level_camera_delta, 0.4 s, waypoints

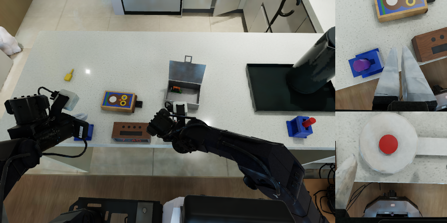R 39 623 233, 1 87 50, 100 -2 2, 97. L -254 518 229, 21 74 64, 95 1 -32, 3. Camera 691, 0 90 43, 100 0 0

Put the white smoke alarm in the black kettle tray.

R484492498499507502501 L500500500500500500499
